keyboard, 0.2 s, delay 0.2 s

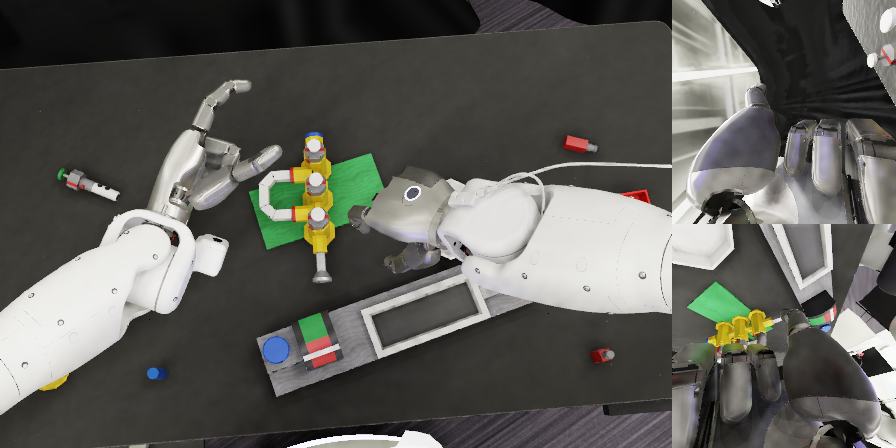R 58 829 186, -14 99 -10, 56 0 -83, 42, tips -51 -72 201, -49 -122 199, -28 -76 99, -8 -78 92, 10 -84 81. L -88 729 305, 93 -2 37, -35 32 88, 95, tips -58 47 200, -61 161 198, -19 77 101, 2 79 94, 19 86 84. Camera 956, 0 97 25, 100 0 0

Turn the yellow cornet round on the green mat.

R> z3 L> a3 f7 s3 i4 e9 j14
